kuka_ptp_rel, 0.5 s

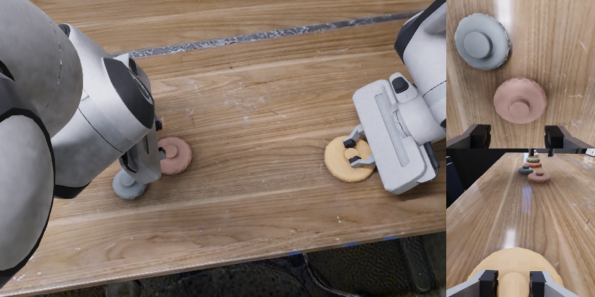R joints -3 33 -12 -130 67 120 -117, 446 -267 34, 0 75 -67, 100 0 0, 26. L joints -9 26 -9 -129 -44 155 -21, 508 76 77, -1 -37 -93, 100 0 -1, 45. Camera 83 34 797, 47 -8 -88, -17 -99 0

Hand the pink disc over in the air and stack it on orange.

R: PTP_REL {A1 0.03, A2 -0.46, A3 -0.08, A4 -0.14, A5 -0.02, A6 0.13, A7 0.28}
R: GRIP(46.2)
L: PTP_REL {A1 -0.61, A2 5.67, A3 -1.64, A4 2.76, A5 -2.07, A6 3.49, A7 1.49}
L: GRIP(45.9)
